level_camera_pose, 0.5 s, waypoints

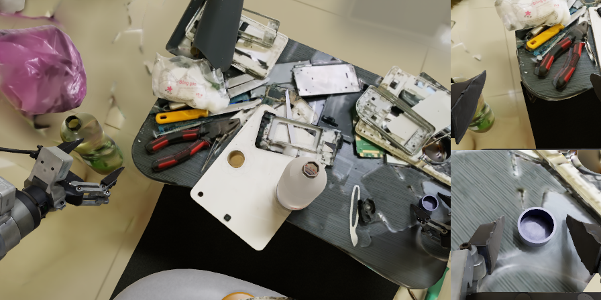R 398 925 191, -26 70 66, 93 0 37, 57. L -219 809 254, 47 58 66, 83 -4 -55, 92. Camera 1235, 0 95 31, 100 0 0
R600731298474570566593500537057 L445702313547558566583496445092

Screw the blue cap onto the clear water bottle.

R600732296475571566593500536052
